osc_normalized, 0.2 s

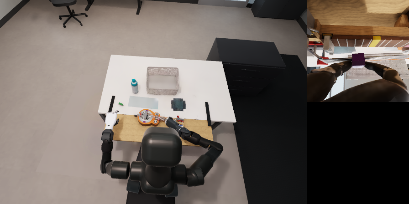R 465 -94 94, 78 -2 -62, 4 100 2, 18, tips -16 97 166, -15 140 177, -33 104 137, -39 104 115, -53 104 115. L 417 342 176, 51 -42 -75, 82 -2 57, 55, tips 41 99 150, 42 175 146, 50 116 106, 63 116 91, 86 113 82. Camera -88 29 1286, 52 3 -86, 8 -100 2

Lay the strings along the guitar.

[0.001, -0.010, -0.013, -0.008, -0.003, 0.002, 1.00, 0.000, 0.000, 0.000, 0.000, 0.000, 0.000, 0.000, 0.000, 0.000, 0.000, 0.000, 0.000, 0.000, 0.000, 0.000, 0.000, 0.000, 0.000, 0.000, 0.000, 0.000, -0.93, 0.000, 0.000, 0.000, 0.000, 0.000, 0.000, 0.000, 0.000, 0.000, 0.000, 0.000, 0.000, 0.000, 0.000, 0.000]
